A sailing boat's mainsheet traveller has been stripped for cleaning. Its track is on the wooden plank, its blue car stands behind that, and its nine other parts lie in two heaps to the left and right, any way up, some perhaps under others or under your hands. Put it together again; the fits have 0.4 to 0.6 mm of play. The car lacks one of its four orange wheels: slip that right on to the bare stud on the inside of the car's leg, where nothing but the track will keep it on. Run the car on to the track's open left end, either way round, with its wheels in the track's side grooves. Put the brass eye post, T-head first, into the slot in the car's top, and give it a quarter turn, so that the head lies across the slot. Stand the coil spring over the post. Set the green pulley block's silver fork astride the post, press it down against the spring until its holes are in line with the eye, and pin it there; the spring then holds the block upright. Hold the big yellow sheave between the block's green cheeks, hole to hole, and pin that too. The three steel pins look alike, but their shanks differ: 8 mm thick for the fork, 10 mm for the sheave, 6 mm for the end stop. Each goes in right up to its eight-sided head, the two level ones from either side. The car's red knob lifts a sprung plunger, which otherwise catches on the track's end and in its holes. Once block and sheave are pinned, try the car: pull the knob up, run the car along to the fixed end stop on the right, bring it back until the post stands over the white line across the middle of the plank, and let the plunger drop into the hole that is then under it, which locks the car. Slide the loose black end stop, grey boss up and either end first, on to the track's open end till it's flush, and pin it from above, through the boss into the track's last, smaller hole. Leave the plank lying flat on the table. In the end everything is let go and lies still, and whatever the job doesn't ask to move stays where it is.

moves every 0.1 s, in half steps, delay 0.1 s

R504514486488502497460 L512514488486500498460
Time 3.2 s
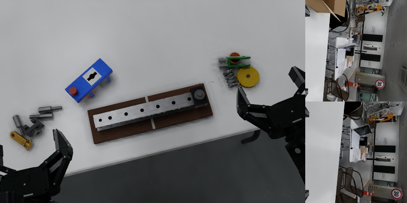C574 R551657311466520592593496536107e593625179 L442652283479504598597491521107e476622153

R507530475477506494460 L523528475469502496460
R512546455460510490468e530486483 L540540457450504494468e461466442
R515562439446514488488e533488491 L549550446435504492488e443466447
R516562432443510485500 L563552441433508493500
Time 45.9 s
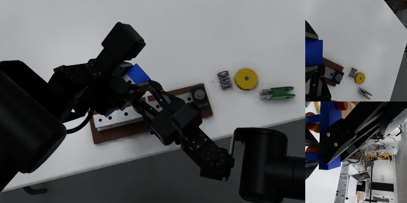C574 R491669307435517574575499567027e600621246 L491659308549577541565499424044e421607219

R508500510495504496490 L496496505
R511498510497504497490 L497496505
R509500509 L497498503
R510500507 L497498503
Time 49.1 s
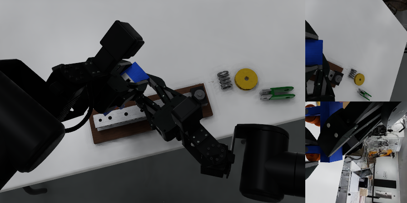C574 R493669309438520576577498564027e600621247 L491658308550576542565499424044e421607219

R500500500500500500490 L495504502
R500500500 L491504505
R498500499 L491502505
R497500501 L494502504
R495500502 L492502503
R494500504 L492502503
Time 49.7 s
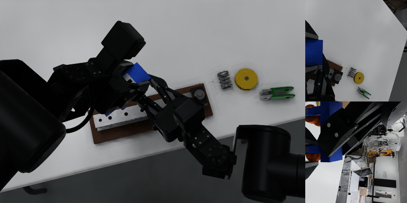C574 R493669309438520576577498564027e601621247 L491658308550576542565499424044e421607219

R495498502 L494502504
L495502502
L495502502
L497502503
R493498501 L497502503
R489498504 L496502500
R487496499502496501490
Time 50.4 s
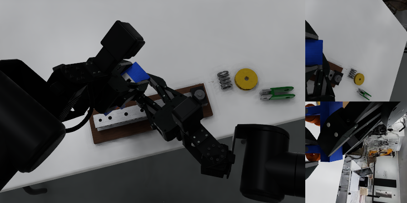C574 R492669309438520576577498563027e600621247 L491659309549576542566500425044e421607219

R487494494502494501490
R490494493
R490496493
R492496494
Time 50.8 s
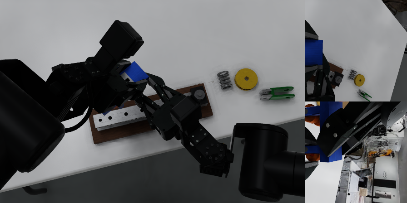C574 R492669309437520575577498564027e600621247 L490659308549576542566500425044e421607219

R492496494
R492496494
R492496494
R493496497
R495498497
R496498498
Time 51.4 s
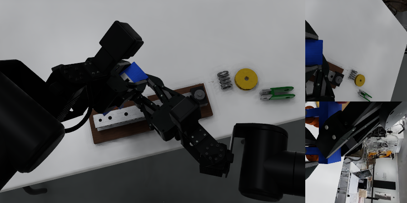C574 R491668309436519575576498565027e600621247 L490659308548577542566500425044e421607219

hold
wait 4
R497500503
R496500505
R497502503502500501490
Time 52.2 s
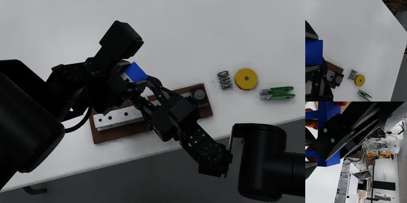C574 R490668308436519574575498566027e599621247 L490659308548577542566500425044e421607219

R497504501
R500504500
R502504501
R504504502
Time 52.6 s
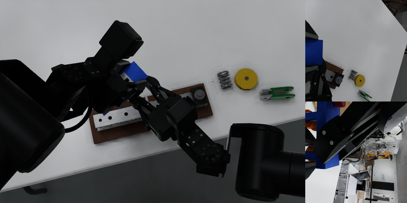C574 R489668309436518574575498566027e598621247 L490659309548577543566500425044e421607219

R504504502
R502504501
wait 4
R502502501
R504502502
R504502500
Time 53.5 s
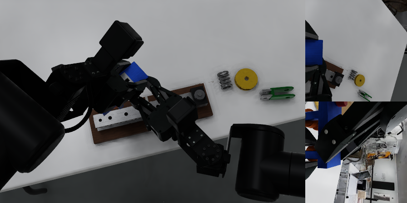C574 R490669309436518574575498566027e598621247 L490659308548577542566500425044e421607219

hold
R505500498
R505500498
R508500493
R510498489
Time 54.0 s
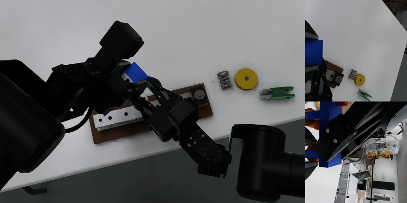C574 R490669308436518574575498566027e599621247 L490659308549576542566500425044e421607219

R511500490
R512500488 L498500504
R500500500 L496500505
R500500500 L492500507
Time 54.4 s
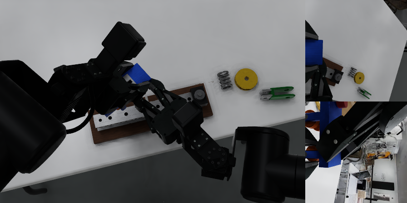C574 R492668307436518574575498566027e600621247 L492659308550576541565499424044e421607219

L492500507
L493500506
L493500506
R503500499 L494500504
R504502500496502498490 L494500504
R504502502505502489490 L493500506
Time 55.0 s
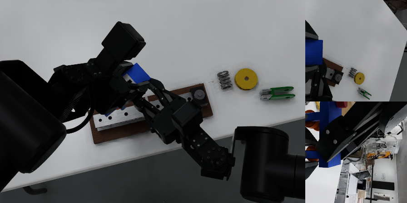C574 R491668307436519574576499565027e600621247 L491659308549576542565499424044e421607219

R504500502516502481490 L493500506
R504500502518500480490 L494500504
R504500500517500482490
R507500499502500496490 L505498498
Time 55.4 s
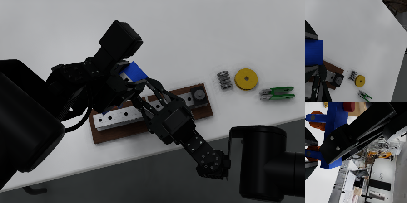C574 R492668307439519577574481564027e600620248 L490659309548577543566500425044e421607219

R506500496488500512490 L505498498
R507500494483500518490 L503498497
R508502493482502520490
R507504494484502519490
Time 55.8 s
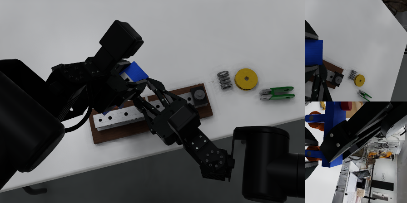C574 R492668306437520575576497565027e601620247 L491659308549576542566500425044e421606219

R504504495484500519490
R502504496483500518490
R502504496483500518490
R503504497497500503490e502506486
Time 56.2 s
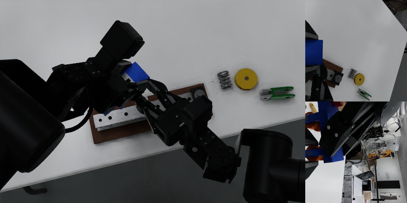C574 R493668306434519572575516564027e602622245 L491659308549576542566499425044e421607219

R505504498511502485490e503502495
R504504500516502481490
R504504502516500479490
R502502501509500486490
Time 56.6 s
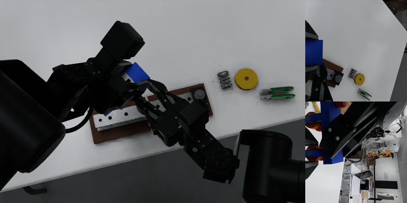C574 R493668306436519574576500565027e602622244 L491659308549577542566500425044e421607219

R504502500
R505502498
R505502498
R500500500
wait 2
